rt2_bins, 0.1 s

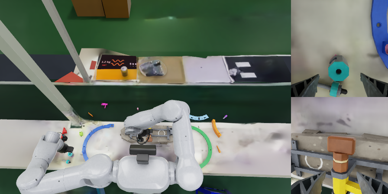R 300 0 135, 11 -32 -94, 0 95 -32, 37. L 174 560 80, -1 0 -100, -8 -100 0, 52. Camera -124 -32 1317, 53 4 -85, 3 -100 -2

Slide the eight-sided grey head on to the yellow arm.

0 128 128 128 128 128 128 138 127 129 127 128 129 128 95
